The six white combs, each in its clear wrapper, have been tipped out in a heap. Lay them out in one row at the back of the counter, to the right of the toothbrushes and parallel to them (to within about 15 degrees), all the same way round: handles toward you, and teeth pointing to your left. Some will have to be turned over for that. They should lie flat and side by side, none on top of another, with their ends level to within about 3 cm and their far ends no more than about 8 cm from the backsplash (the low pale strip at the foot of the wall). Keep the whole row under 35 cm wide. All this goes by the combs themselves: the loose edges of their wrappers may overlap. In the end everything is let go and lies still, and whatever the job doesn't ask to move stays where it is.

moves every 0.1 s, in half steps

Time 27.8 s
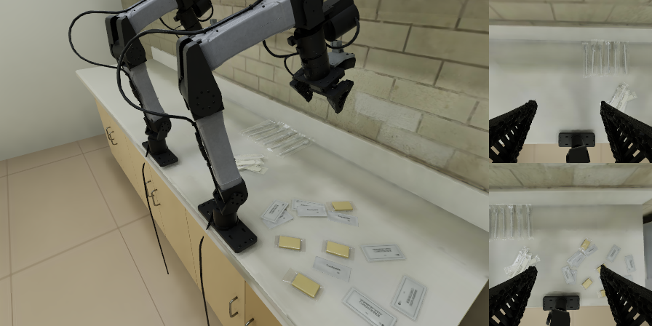C534 R549568412536589527560501420094 L466570523537589526560498420094

L515516481501506498494
L529530462502510497494
L555554429503518492492
L571558411508520486495
L582560404512520481492
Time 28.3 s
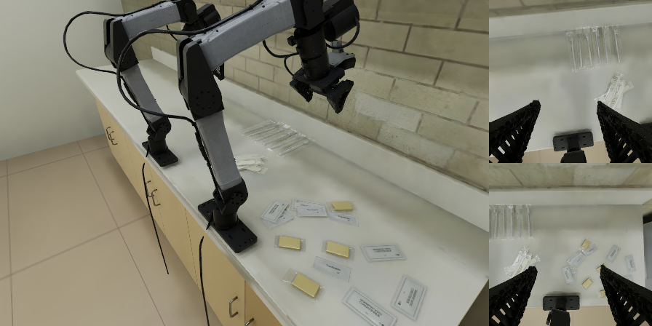C534 R549568412536589527560501420094 L474582508538591517547496412083

L587560410513518480494
L595560416513516477491
L598560419512514474494
L601558419511514473492
L603554415510514470495
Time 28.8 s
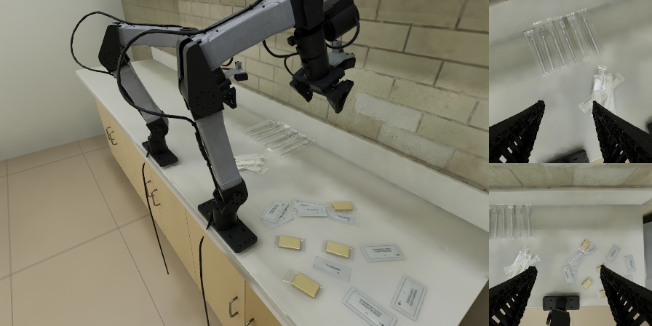C534 R549568412536589527560501420094 L489600486545588511527498404070

L607554413509514472492
L611564411508514473494
L609574415507514475495
L605578417505514474500
L586574440502508474500
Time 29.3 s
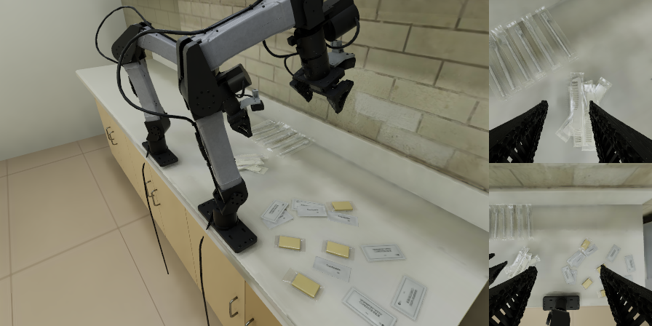C534 R549568412536589527560501420094 L504619466551586505509500400063

L568568461501502476500
L548542487500496477500
L536524495500496480500
L530502498501496483500
L523496500501496486500
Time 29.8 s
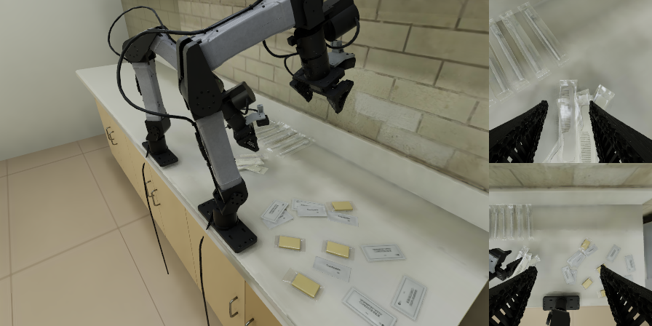C534 R549568412536589527560501420094 L510628463557582504508500400063

L516494499501496488500
L510498500500496493500
L507500500502496494500
L506500499
L504500501
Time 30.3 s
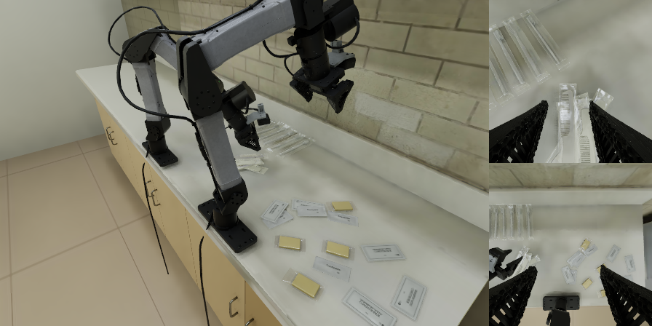C534 R549568412536589527560501420094 L511628463559581504508499400063

hold
hold
hold
hold
hold
hold
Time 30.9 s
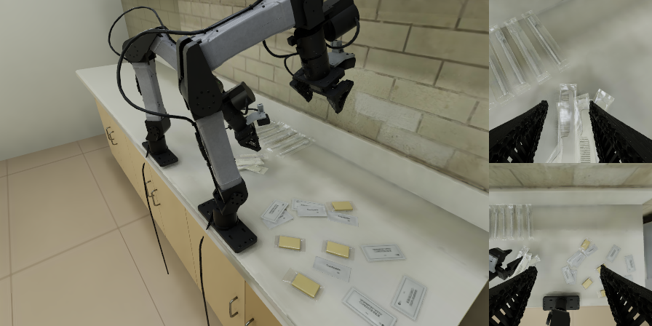C534 R549568412536589527560501420094 L511628463560580505509500400063

hold
hold
hold
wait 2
L503516500500500500492
L504530501500500500492
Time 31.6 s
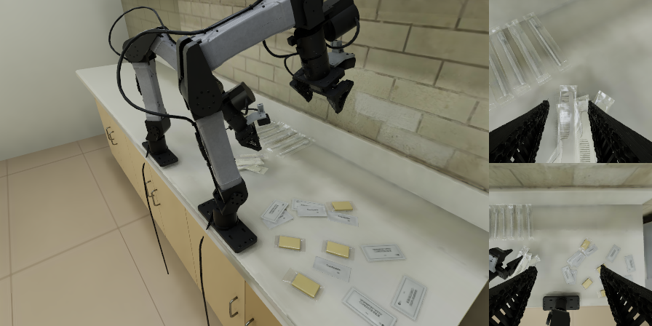C534 R549568412536589527560501420094 L512628463561579506510500400059

L506546502
L509548502500500497500
L512536501499500494500
L514524501499500492500
L516516502499500492500
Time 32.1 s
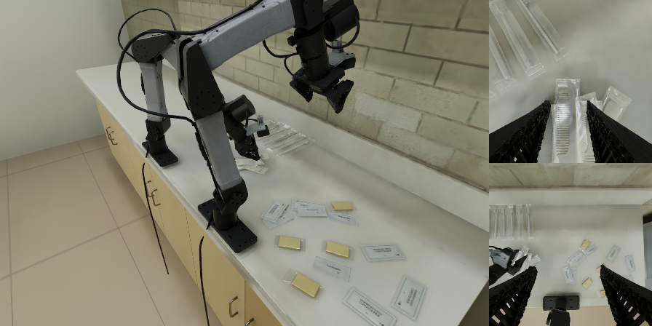C534 R549568412536589527560501420094 L511639463559580506510500400055

L513516503499500492500
L510510503499500494466
L508504503501500496466
L506500505501500498482
L502502504
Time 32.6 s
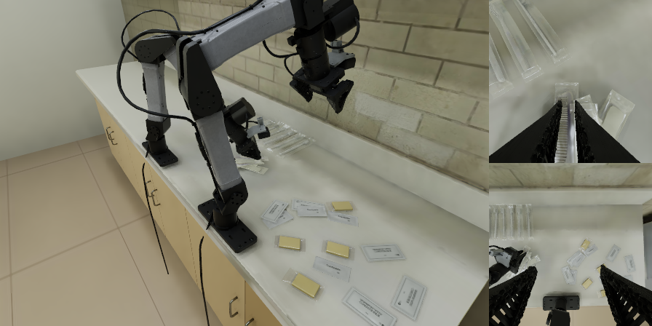C534 R549568412536589527560501420094 L512640462562579506510499400022

L502502504
L502500504
L502474504
L505448504
L527410511500494500500
L553374516501488498500
L598390530500474497500
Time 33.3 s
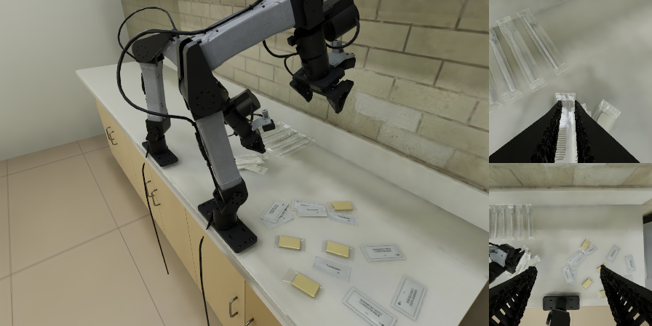C534 R549568412536589527560501420094 L519630462563577507512499401022

L616432546500462503500
L622488561500454510500
L617524570501448518500
L619520572501446516500
L626500569500444510500
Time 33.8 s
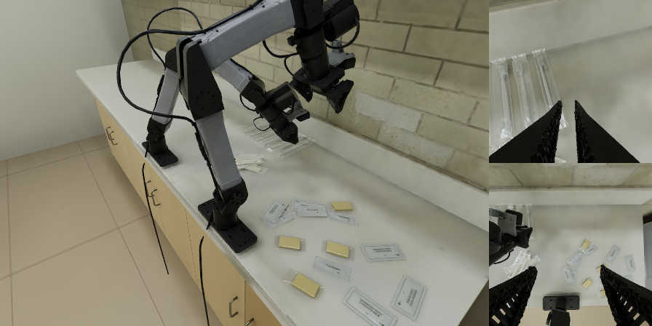C534 R549568412536589527560501420094 L545627468559578521534499406022

L619514569500446507500
L600542570500448510500
L549576558501462516500
L507594546501474518500
L480576535502484517500
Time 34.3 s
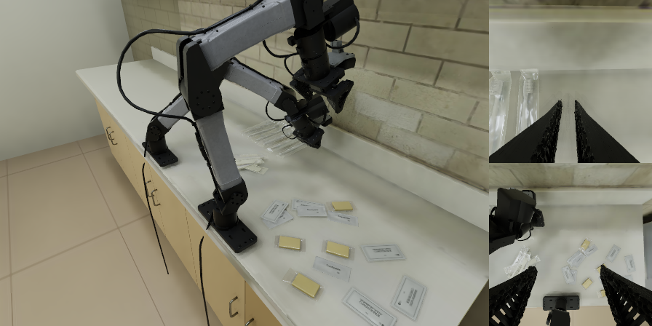C534 R549568412536589527560501420094 L568635475553578533556497417022

L486546527503490510500
L490522525504492505500
L490516525504494505500
L492516524504494505500
L492516524504496505500
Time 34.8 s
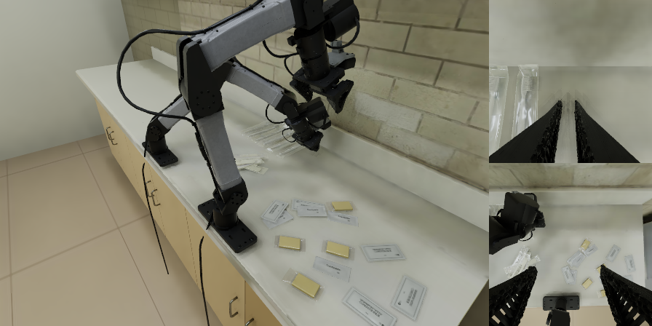C534 R549568412536589527560501420094 L567639476550579535559499419022

L492516524501496506500
L493516522501496506500
L493516522501496506500
L493516522501496506500
L493516522502496504500
L493516522501496506500
L493516520502496504500
L492514517502496504500
L493514515502498504500
L495512514
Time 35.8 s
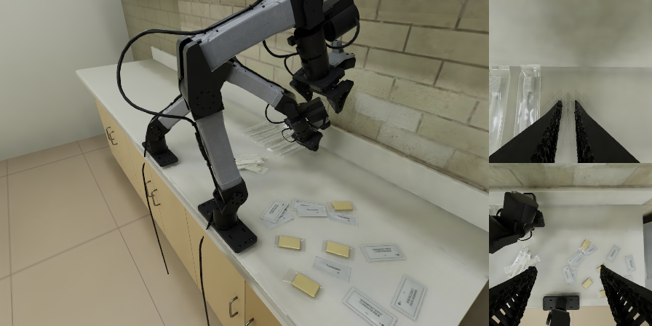C534 R549568412536589527560501420094 L567639477550579535559499419022

L495512514
L495512514
L495512514
L495512514
L495510514
L496510512
L497508510
L498506506
L498506506
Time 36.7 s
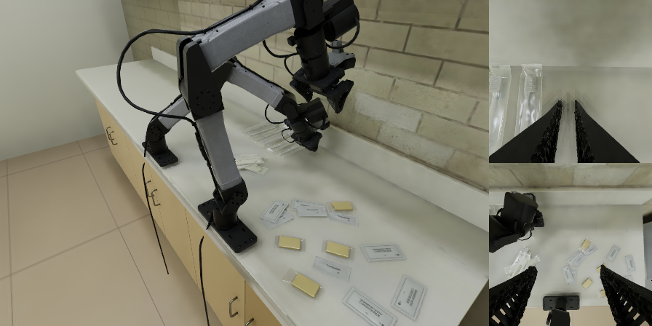C534 R549568412536589527560501420094 L566640478549579536560499420022

L498504506
L498504506
L498476506502498504520
L498448506502498504520
L458426493500512503511
L419412481502524501500
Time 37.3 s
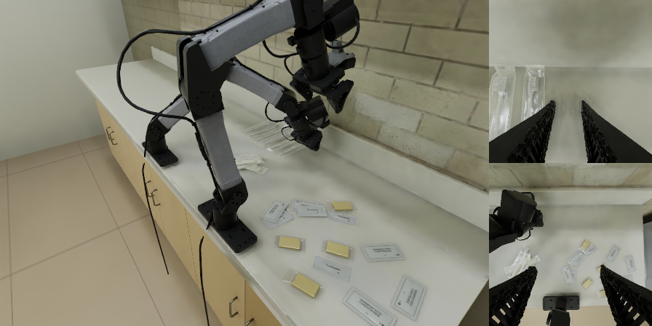C534 R549568412536589527560501420094 L562639478546581536559502419041

L373414465502538501500
L379392447497550488500
L390388436493558480505
L392404424491562478505
L391426419492564481506
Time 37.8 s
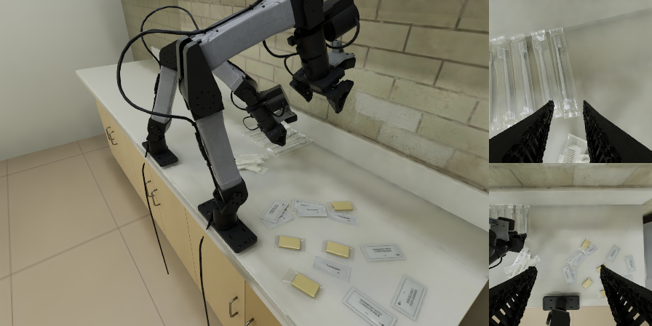C534 R549568412536589527560501420094 L530630474550583525538505408046

L385444416492566484500
L417476428494556485506
L448502440494546485500
L490510454493532487500
L507506462493522487500
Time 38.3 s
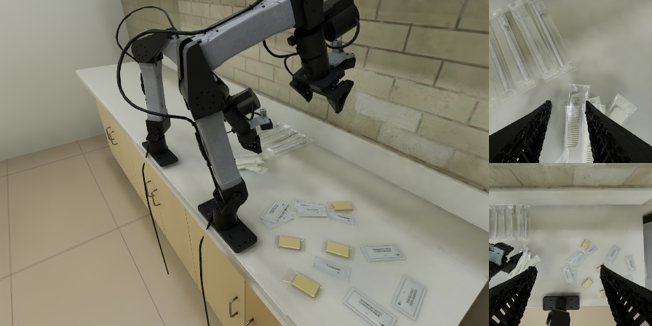C534 R549568412536589527560501420094 L512634467554583512517504401052

L523482467492516484500
L520480470493514487500
L514482473495514491500
L508486473495514494500
L505488474495514496500
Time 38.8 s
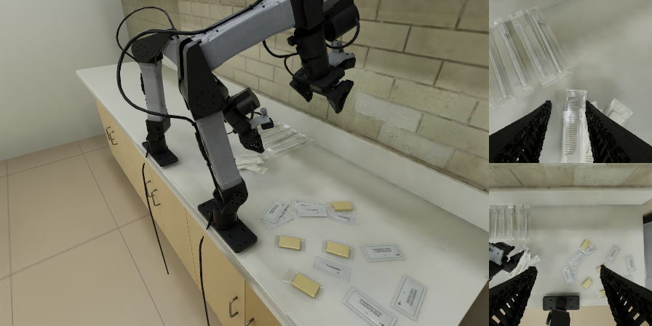C534 R549568412536589527560501420094 L514633467558580511516503401052

L505488474495512496500
L505488474495512496500
L505488474495512496500
L505488474495512496500
L505488474495512496500
L505488474495512496500
L505488474495512496500
L505488474495512496500
L506488479495510496500
L505488486495508496500
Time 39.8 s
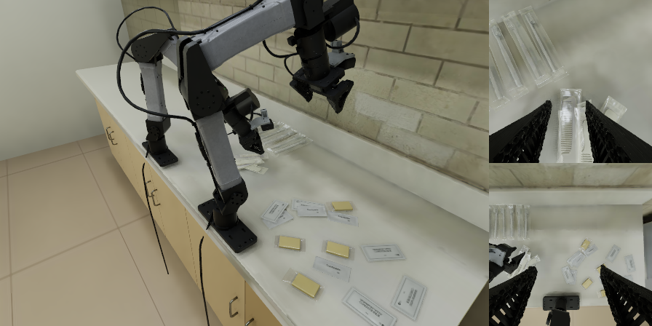C534 R549568412536589527560501420094 L514633464559581508512502401052

L505488494497504498500
L504488495
L504488498
L504488498
L504488498
L504488498
L504488498
L504488498
L504488498
L504488498
L503500500
L503512500
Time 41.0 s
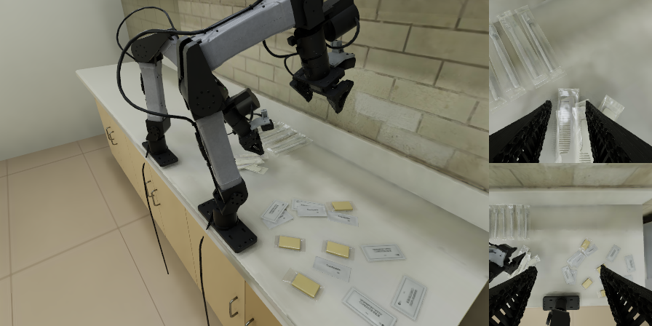C534 R549568412536589527560501420094 L514633464559581507510501401052

L503526500500502497500
L500540500
L497550500
L494554501
L496548502
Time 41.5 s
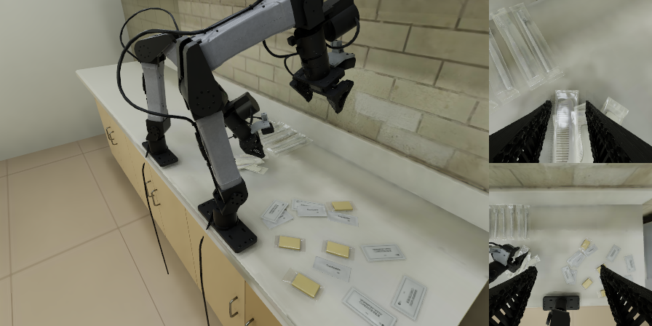C534 R549568412536589527560501420094 L515637463561579506510500400052

L496546502
L496538502500500503469
L493534502500500503469
L493526502500500503483
L492526504500500503494
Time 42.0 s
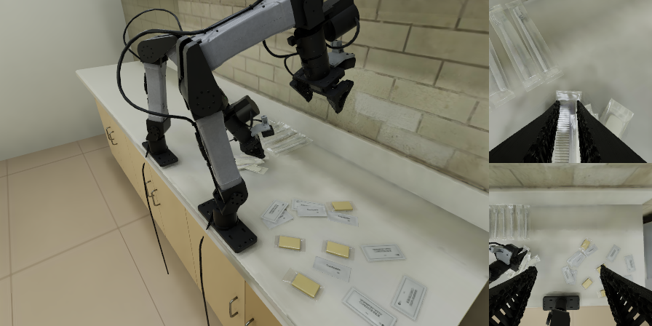C534 R549568412536589527560501420094 L516639463562578505509500400027

L489526504501500506494
L489528504501500506494
L489502504501498506504
L489476504501498506500
L488454506501498506500
L492430504
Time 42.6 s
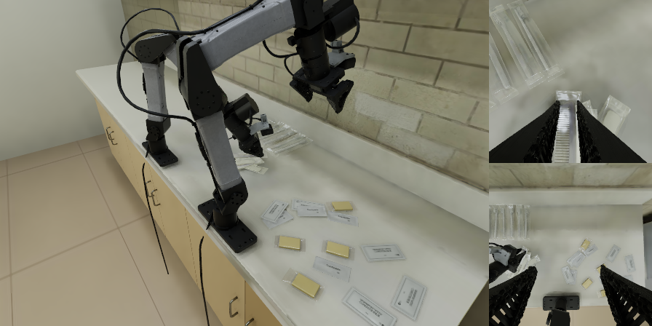C534 R549568412536589527560501420094 L515638463560579506509500400027

L499442504
L495472504
L486502505501498508500
L486510505500498510500
L492504504500498507500
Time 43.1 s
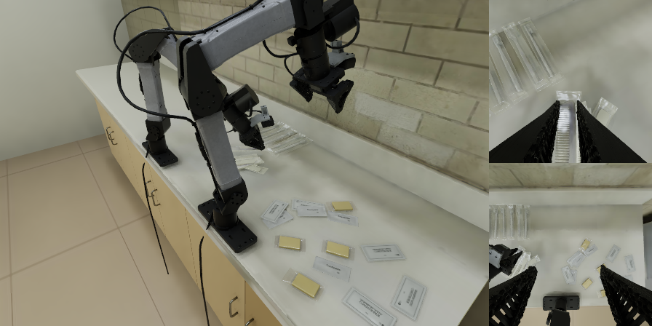C534 R549568412536589527560501420094 L515630463562578505509500400027

L495502504
L496502502
L498500503
hold
hold
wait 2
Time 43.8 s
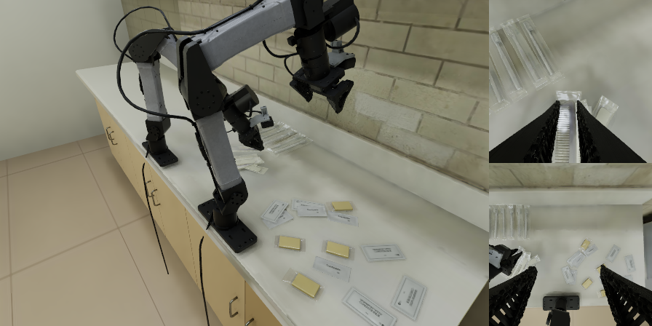C534 R549568412536589527560501420094 L515630463561579505509500400027

hold
hold
hold
hold
hold
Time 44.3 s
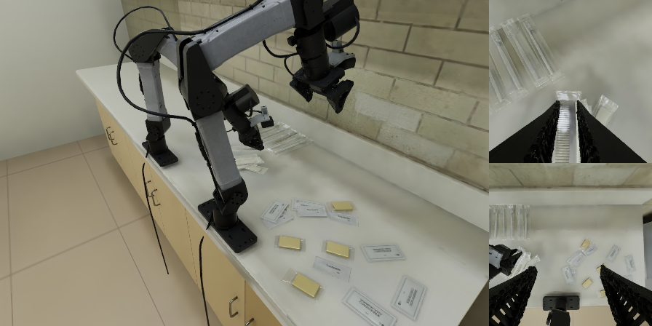C534 R549568412536589527560501420094 L514630463560580505509500400027

hold
L514480505500496500500
L527458508500492500500
L573460523501478498500
L606482539502464501500
L628518556502452507500
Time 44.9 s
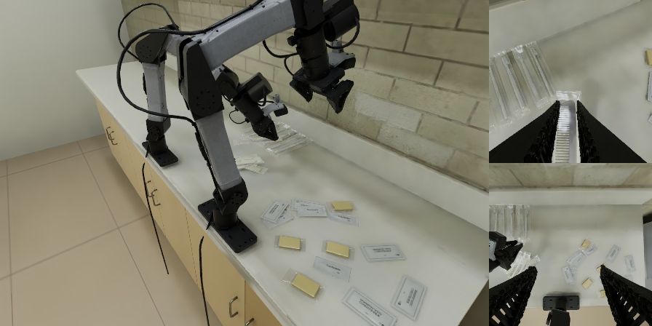C534 R549568412536589527560501420094 L530620463563577508516497401027

L627538571503444512500
L627536575504440511500
L627528575505440509500
L618548573507442510500
L603576572507444513500
